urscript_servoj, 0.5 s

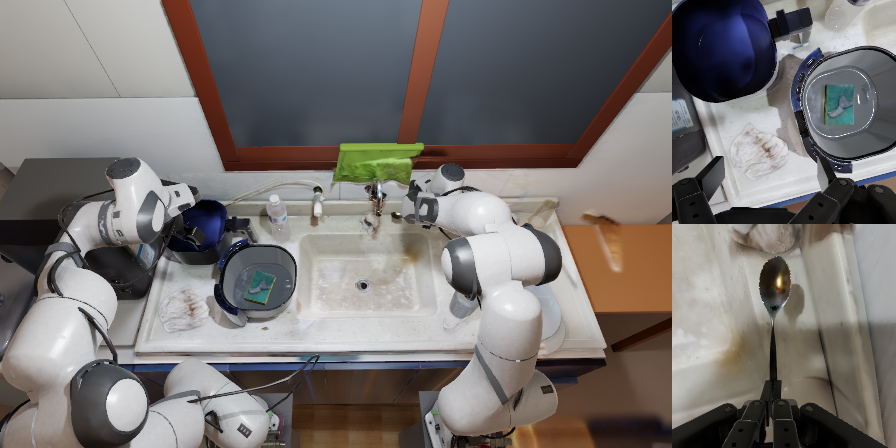R joints 10 28 -8 -116 11 152 -83, 647 -284 88, 17 3 -98, 96 -24 16, 5. L joints -34 -31 49 -133 23 114 18, 429 469 326, 6 -2 -100, -28 -96 1, 86. Camera -124 42 1277, 54 0 -84, -1 -100 0
servoj([0.1742, 0.4839, -0.1433, -2.0195, 0.1945, 2.6615, -1.4553]) # right
rq_move(241) # right
servoj([-0.5932, -0.5364, 0.8635, -2.3268, 0.4029, 1.9869, 0.3164]) # left
rq_move(6) # left

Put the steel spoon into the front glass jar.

servoj([0.1915, 0.4428, -0.1596, -2.0564, 0.1734, 2.6514, -1.4275]) # right
rq_move(255) # right
servoj([-0.5932, -0.5364, 0.8635, -2.3268, 0.4029, 1.9869, 0.3140]) # left
rq_move(8) # left
